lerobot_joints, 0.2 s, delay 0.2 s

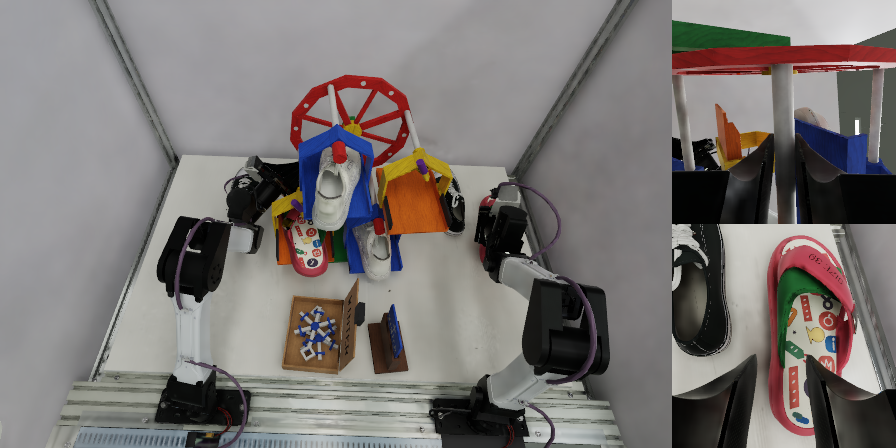R joints -7 95 48 21 9 -8, 451 -392 107, 86 -26 -43, -19 -96 19, 39. L joints -10 126 67 81 30 -116, 513 113 250, 71 -62 34, -8 41 91, 14. Camera -127 33 931, 57 0 -82, 3 -100 3
{"right_j1.pos": -7.5, "right_j2.pos": 95.4, "right_j3.pos": 48.1, "right_j4.pos": 21.2, "right_j5.pos": 9.0, "right_j6.pos": -7.6, "right_grip.pos": 45, "left_j1.pos": -9.6, "left_j2.pos": 125.9, "left_j3.pos": 66.7, "left_j4.pos": 81.2, "left_j5.pos": 30.5, "left_j6.pos": -116.1, "left_grip.pos": 16}

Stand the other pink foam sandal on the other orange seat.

{"right_j1.pos": -9.5, "right_j2.pos": 104.0, "right_j3.pos": 48.7, "right_j4.pos": 29.4, "right_j5.pos": 6.8, "right_j6.pos": -9.0, "right_grip.pos": 46, "left_j1.pos": -10.3, "left_j2.pos": 128.3, "left_j3.pos": 65.8, "left_j4.pos": 81.1, "left_j5.pos": 31.0, "left_j6.pos": -114.3, "left_grip.pos": 0}
